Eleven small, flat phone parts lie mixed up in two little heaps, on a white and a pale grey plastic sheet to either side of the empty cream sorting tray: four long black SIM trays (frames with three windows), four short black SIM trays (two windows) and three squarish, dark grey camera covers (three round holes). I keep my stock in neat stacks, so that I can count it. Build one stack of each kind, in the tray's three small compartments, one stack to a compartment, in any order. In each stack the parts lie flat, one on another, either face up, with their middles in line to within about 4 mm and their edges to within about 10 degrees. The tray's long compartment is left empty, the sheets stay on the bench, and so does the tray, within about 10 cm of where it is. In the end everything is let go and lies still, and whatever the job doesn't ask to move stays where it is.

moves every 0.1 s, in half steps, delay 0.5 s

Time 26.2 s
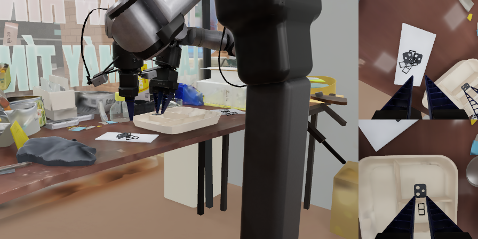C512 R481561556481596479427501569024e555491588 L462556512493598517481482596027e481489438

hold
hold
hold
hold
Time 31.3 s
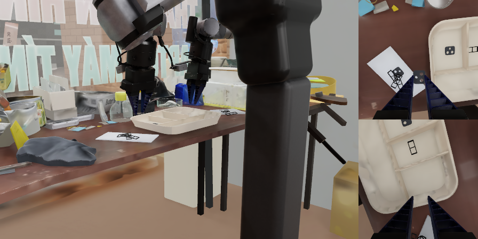C512 R518556589480596479451508587029e592480615 L469554531491596525584494554024e469483451

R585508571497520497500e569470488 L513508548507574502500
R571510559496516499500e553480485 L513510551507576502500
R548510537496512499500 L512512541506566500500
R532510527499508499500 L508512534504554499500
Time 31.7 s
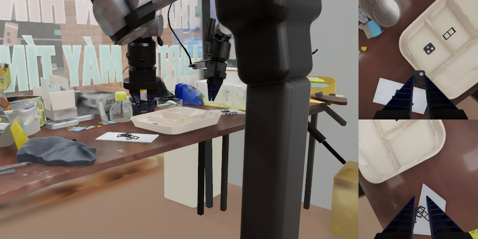C512 R537555605477595478465513593025e612473617 L473554540504595531600497496024e466481457

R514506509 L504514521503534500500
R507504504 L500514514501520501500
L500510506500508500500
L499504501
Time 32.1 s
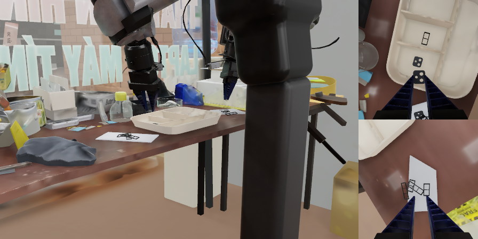C512 R552557618476595478476516596025e624467616 L477556551522593529580500440024e465481467

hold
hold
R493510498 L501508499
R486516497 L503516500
